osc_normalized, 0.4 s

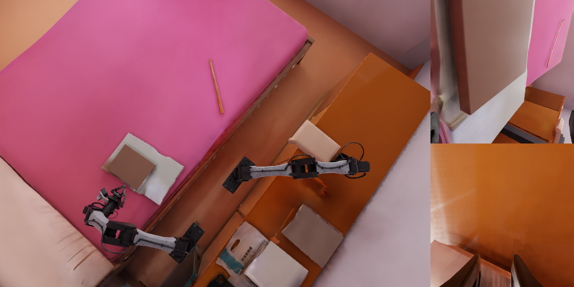R -388 -654 349, 9 -42 -90, -7 90 -43, 26. L 461 250 319, 13 -84 -53, 10 -53 85, 98. Camera 56 -87 1728, 12 -15 -98, -79 -62 0

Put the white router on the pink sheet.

[0.009, -0.012, 0.002, 0.000, 0.000, 0.000, 0.47, 0.000, 0.000, 0.000, 0.000, 0.000, 0.000, -1.00]
